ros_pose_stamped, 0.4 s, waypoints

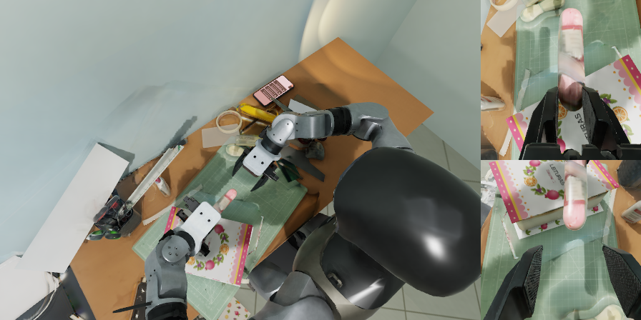R 244 34 161, -5 74 -68, 96 22 16, 53. L 225 154 156, 24 -60 -76, -97 -19 -16, 19. Camera 91 166 770, 31 -24 -92, -62 -78 0
right_pose: {position: {x: 0.2437, y: 0.0335, z: 0.1607}, orientation: {x: -0.545, y: -0.736, z: -0.305, w: 0.263}}
right_gripper: {position: 0.0532}
left_pose: {position: {x: 0.2254, y: 0.1544, z: 0.1560}, orientation: {x: 0.708, y: -0.618, z: 0.305, w: 0.157}}
left_gripper: {position: 0.0193}

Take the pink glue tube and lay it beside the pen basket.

right_pose: {position: {x: 0.2543, y: -0.0015, z: 0.1770}, orientation: {x: -0.613, y: -0.681, z: -0.315, w: 0.249}}
right_gripper: {position: 0.0543}
left_pose: {position: {x: 0.1883, y: 0.2216, z: 0.1497}, orientation: {x: 0.843, y: -0.412, z: 0.324, w: 0.119}}
left_gripper: {position: 0.0000}
